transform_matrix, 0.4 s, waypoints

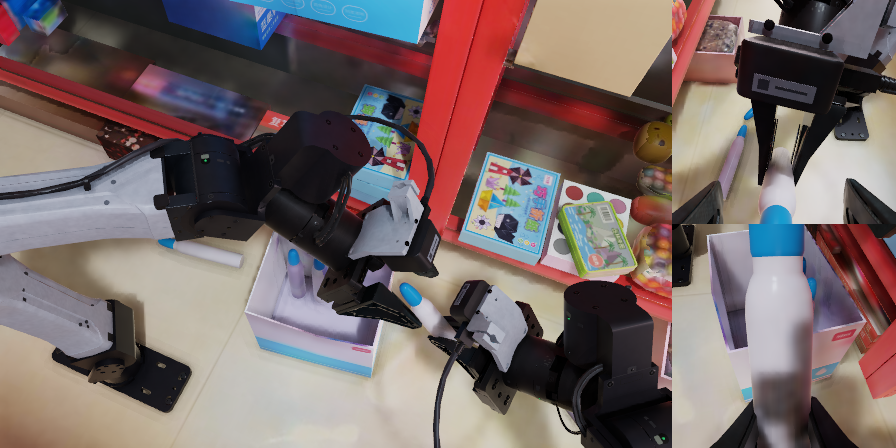R 152 -87 201, 18 83 -53, 98 -16 8, 22. L 153 -43 278, -1 -86 -51, -100 -3 7, 59. Camera -78 -51 811, 45 19 -87, 39 -92 0
right matrix: 0.015 0.984 0.176 0.152 0.537 -0.156 0.829 -0.087 0.843 0.082 -0.531 0.201; gripper: 0.022
left matrix: 0.074 -0.997 -0.008 0.153 -0.509 -0.031 -0.860 -0.043 0.857 0.067 -0.510 0.278; gripper: 0.059

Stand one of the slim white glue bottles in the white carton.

right matrix: 0.014 0.984 0.176 0.152 0.537 -0.156 0.829 -0.087 0.844 0.083 -0.530 0.201; gripper: 0.000
left matrix: 0.095 -0.995 0.002 0.156 -0.540 -0.053 -0.840 -0.039 0.837 0.079 -0.542 0.261; gripper: 0.046
